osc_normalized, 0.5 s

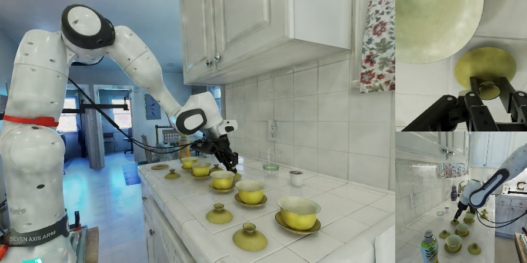R 631 1 45, 40 1 -92, -4 100 -1, 28. Camera 149 -623 280, 47 88 -9, 88 -47 -5

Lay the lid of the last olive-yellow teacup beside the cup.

[0.000, -0.001, -0.046, 0.000, 0.000, 0.000, 0.99]
